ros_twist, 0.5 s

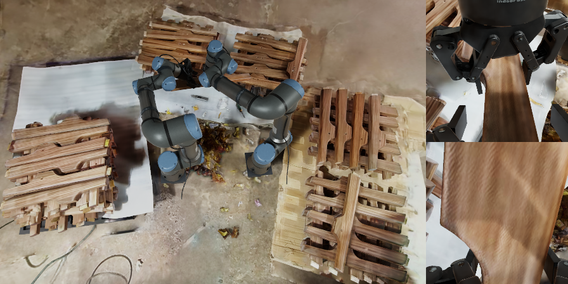R 512 13 275, -4 16 -99, -94 -34 -1, 66. L 500 70 319, 10 -70 -71, -99 -15 0, 87. Camera -421 54 1612, 36 -3 -93, -8 -100 0

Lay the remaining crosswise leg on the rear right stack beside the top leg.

right_twist: {linear: {x: 0.017, y: -0.114, z: 0.007}, angular: {x: -0.01, y: -0.01, z: 0.06}}
right_gripper: {position: 0.026}
left_twist: {linear: {x: -0.015, y: 0.107, z: 0.132}, angular: {x: 0.00, y: 0.00, z: 0.00}}
left_gripper: {position: 0.087}
